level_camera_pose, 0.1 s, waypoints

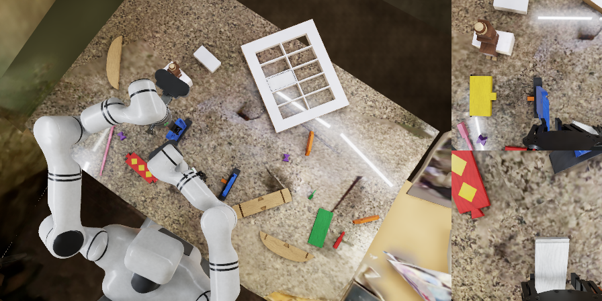R -99 1130 4, 15 97 -21, 81 0 58, 61. L -169 981 185, -1 100 0, 83 0 -55, 20. Camera 1163, 1 99 11, 100 -1 0
R475782251515597479581500558061 L458745296499600500583500445020

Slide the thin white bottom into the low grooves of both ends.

R476785251515597480582500558062 L458745296500600501583500444020
